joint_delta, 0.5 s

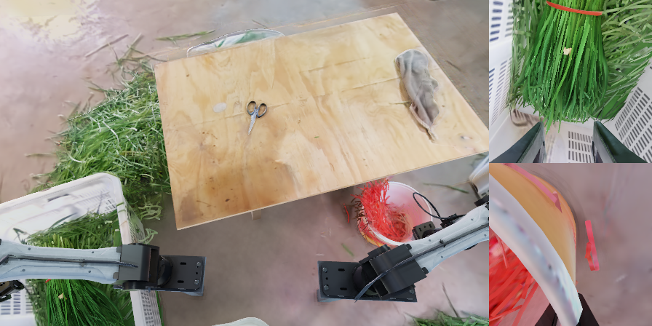R joints -64 176 89 -2 -11 5, 186 -551 144, 18 7 -98, -92 -35 -19, 10. L joints 97 142 94 -43 0 55, -51 669 388, 0 -1 -100, 67 -75 1, 33. Camera -87 3 1220, 47 6 -88, 4 -100 -4

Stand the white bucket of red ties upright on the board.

R497488469508515494490 L500500500500500500501
